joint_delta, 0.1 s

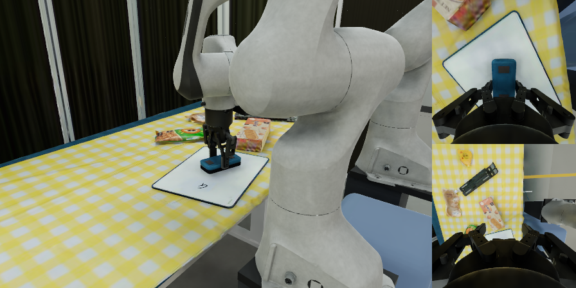R joints -1 -41 1 -153 -1 113 44, 337 -253 317, 2 -2 -100, -100 -1 -2, 85. L joints -23 11 -6 -154 3 166 29, 353 49 32, 0 -1 -100, -96 27 0, 52. Camera -184 667 412, 61 -69 -38, -75 -66 0

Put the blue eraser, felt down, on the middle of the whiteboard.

L495506506503508504492460
